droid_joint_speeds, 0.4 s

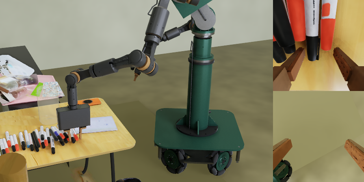R joints 116 -88 73 77 -10 -52 -156, 402 -429 -64, 32 -3 -95, -4 -100 2, 72. L joints -142 -58 127 -67 -39 68 48, 595 587 23, 0 1 -100, -90 -43 0, 39. Base. Camera 204 2081 887, 7 -92 -39, -100 -8 0

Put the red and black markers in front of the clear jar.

[0.00, 0.00, 0.00, 0.00, 0.00, 0.00, 0.00, 0.00, -0.01, -0.03, 0.00, 0.06, 0.01, -0.03, 0.01, 0.53, 0.000, 0.000, 0.000]
